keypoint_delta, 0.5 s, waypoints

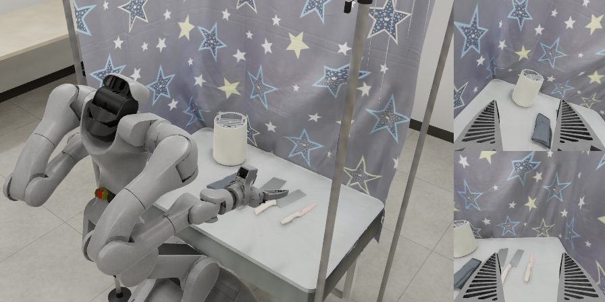R 146 1056 1339, 58 36 73, 78 1 -63, 119. L -232 1049 1658, 63 35 70, 78 -34 -53, 119. Camera 1345, 0 56 83, 100 0 0

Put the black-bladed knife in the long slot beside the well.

R519537490496462504480509525 L524532526
